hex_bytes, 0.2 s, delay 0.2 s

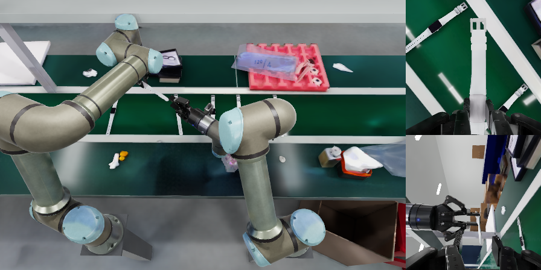R -139 854 677, -78 0 62, 0 100 0, 44. L -280 856 789, 0 100 -1, 62 1 78, 23. Camera 1083, -1 86 51, 100 1 0

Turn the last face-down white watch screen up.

7FE80189A800800800F567FE7FF804800800800FF6
